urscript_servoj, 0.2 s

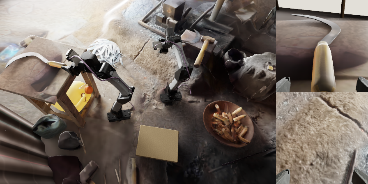R joints 6 77 99 -76 -15 -79, 308 -235 347, 59 21 -78, 80 -26 54, 58. L joints 64 70 127 -61 1 0, 155 458 600, 61 79 -8, 79 -61 0, 62. Camera -560 301 1280, 49 -19 -85, -37 -93 0
servoj([0.1031, 1.3448, 1.7251, -1.3201, -0.2674, -1.3723]) # right
rq_move(90) # right
servoj([1.1126, 1.2271, 2.2162, -1.0693, 0.0111, 0.0061]) # left
rq_move(77) # left

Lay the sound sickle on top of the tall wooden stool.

rq_move(91) # right
servoj([1.1075, 1.2025, 2.2142, -1.0973, 0.0063, 0.0022]) # left
rq_move(76) # left
